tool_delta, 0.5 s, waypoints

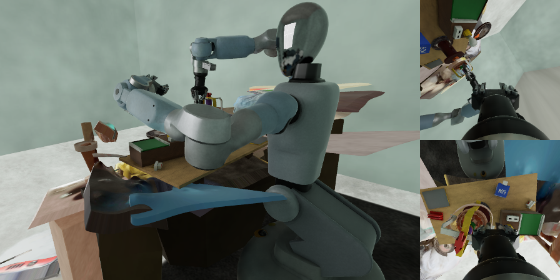R -63 202 1200, -9 99 11, -75 0 -67, 19. L -204 51 1016, 13 -9 99, -81 -58 5, 51. Camera 1052, 0 29 96, 100 1 0

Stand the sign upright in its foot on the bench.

R499474462498483492481 L500500500500500501500
